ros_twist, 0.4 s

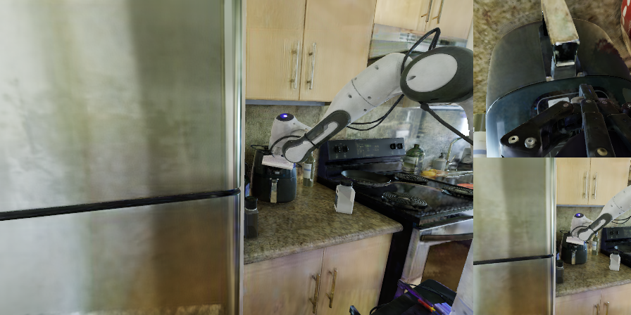R 703 98 210, 49 -18 -85, 56 82 15, 0. Camera -62 617 487, 91 -37 -21, -38 -93 0

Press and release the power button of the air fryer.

twist: {linear: {x: 0.000, y: 0.001, z: -0.001}, angular: {x: 0.00, y: 0.00, z: 0.00}}
gripper: {position: 0.000}
